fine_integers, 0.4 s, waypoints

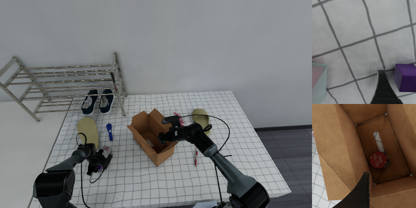R 316 -82 247, 39 38 -84, 35 -90 -24, 75. L 263 302 21, 0 1 -100, -96 29 0, 45. Camera -73 -9 926, 67 -3 -74, -4 -100 1
31614,-8168,24741,-27033,-4160,-6645,7501,26280,30221,2096,-18693,25174,125,4522

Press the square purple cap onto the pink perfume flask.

31610,-8171,24735,-27035,-4160,-6640,7588,25895,30019,1824,-18770,25231,217,4602
